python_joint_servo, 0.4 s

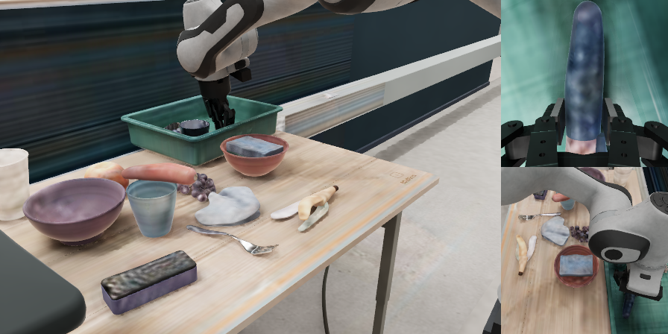R joints -11 66 -5 -57 -10 126 59, 763 -229 32, 2 -22 -98, -93 36 -10, 29. Camera 23 597 409, 57 -72 -40, -79 -62 0
arm.servo_j([-0.196, 1.144, -0.080, -0.990, -0.166, 2.192, 1.033])
arm.gripper.move(0.029)

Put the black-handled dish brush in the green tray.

arm.servo_j([-0.200, 1.137, -0.084, -0.990, -0.131, 2.188, 0.990])
arm.gripper.move(0.044)
